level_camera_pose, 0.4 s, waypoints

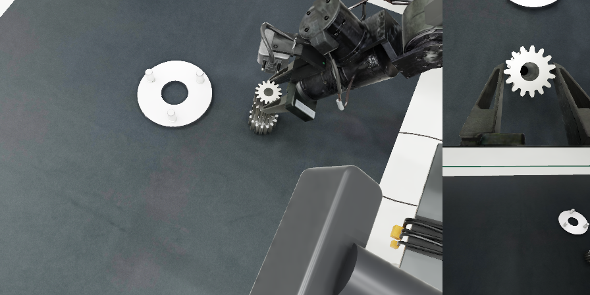R 76 553 300, -60 79 15, 25 0 97, 41. Camera 659, 0 93 36, 100 0 0
R519638325440579515525500597041

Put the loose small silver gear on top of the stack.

R519639325441579515525500597066
